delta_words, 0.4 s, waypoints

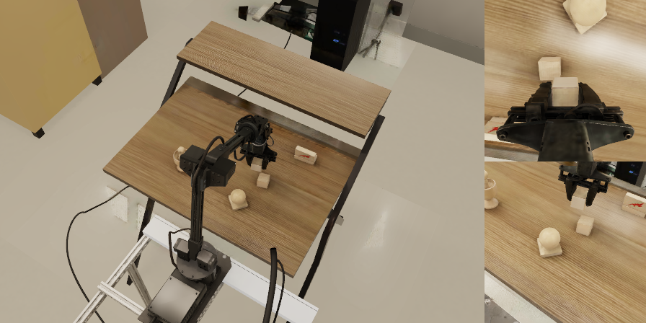R 40 1027 736, 0 100 0, -95 0 30, 30. Camera 1102, 0 81 58, 100 0 0

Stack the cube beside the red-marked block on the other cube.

R right 16 down 14 near 20 tipnear 1 ccw 1 close 10
